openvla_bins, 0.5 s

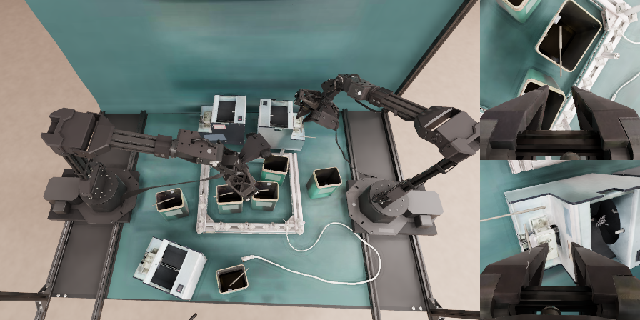R 216 -146 985, -41 41 81, -89 -37 -26, 23. L 19 74 845, 37 42 83, 50 67 -55, 24. Camera 979, 1 -45 -89

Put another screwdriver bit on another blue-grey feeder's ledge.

108 170 103 114 114 172 87 128 128 128 128 128 128 85
